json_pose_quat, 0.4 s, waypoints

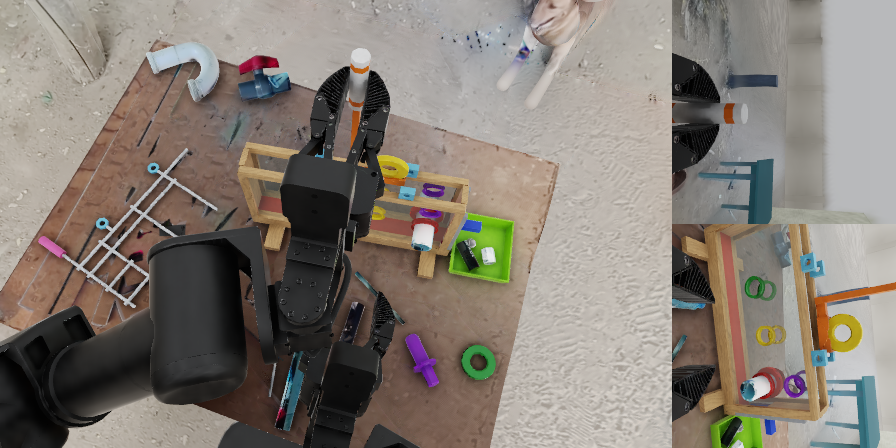R 350 58 125, 90 17 -41, 14 -98 -10, 55. L 485 116 380, 98 18 -3, 18 -98 -1, 18. Camera 151 5 845, 37 15 -92, 37 -93 0
{"right": {"position": [0.350, 0.058, 0.125], "rotation": [0.082, -0.839, -0.032, -0.537], "gripper": 0.055}, "left": {"position": [0.485, 0.116, 0.380], "rotation": [0.065, -0.713, -0.061, -0.695], "gripper": 0.018}}

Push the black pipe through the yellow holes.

{"right": {"position": [0.286, 0.053, 0.074], "rotation": [0.076, -0.945, -0.021, -0.317], "gripper": 0.047}, "left": {"rotation": [0.065, -0.714, -0.061, -0.694], "gripper": 0.000}}
